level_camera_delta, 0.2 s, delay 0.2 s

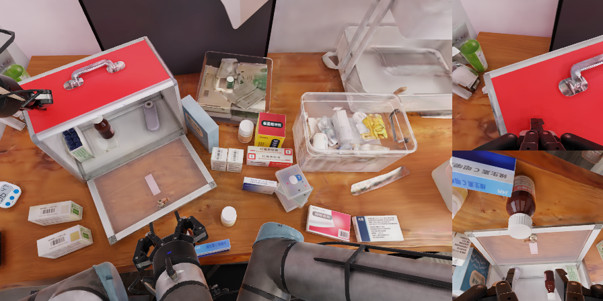R -117 588 119, -32 68 66, -90 -1 -43, 51. L -395 492 352, -8 87 48, 99 1 16, 0. Camera 753, 2 89 45, 100 -2 0

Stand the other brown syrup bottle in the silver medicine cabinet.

R530501481500502499499 L500503498499500500499
